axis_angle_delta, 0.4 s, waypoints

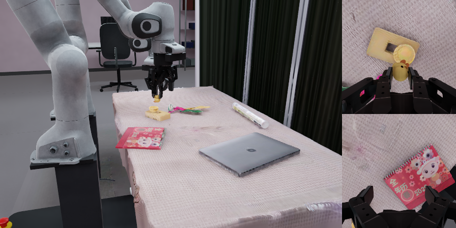R 349 -167 194, 0 0 -100, -83 -56 0, 85. L 381 113 109, -3 1 -100, -80 60 3, 26. Camera 97 -1265 470, 24 92 -31, 97 -25 0

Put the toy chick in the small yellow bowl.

right position: 0.0 0.0 0.0; rotation: 0.04 -0.95 -0.30 0.1
left position: -2.0 -1.0 -0.2; rotation: -0.48 -0.86 0.20 1.7; gripper: 0.0
